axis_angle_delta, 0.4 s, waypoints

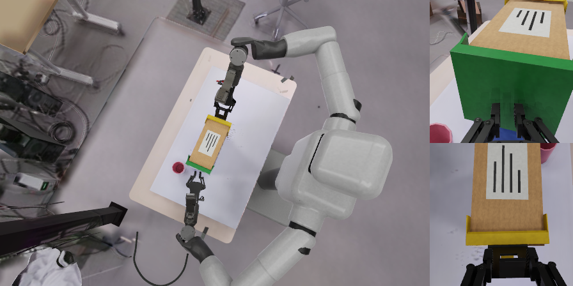R 419 -118 282, -2 62 -79, 100 6 2, 36. L 408 170 168, 29 -94 -17, -95 -30 0, 16. Camera 313 192 1240, 8 -17 -98, -91 -42 0

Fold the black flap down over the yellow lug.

right position: 0.2 -2.0 -1.0; rotation: 1.00 0.08 -0.03 4.5; gripper: 3.7
left position: 0.0 0.0 0.0; gripper: 1.6
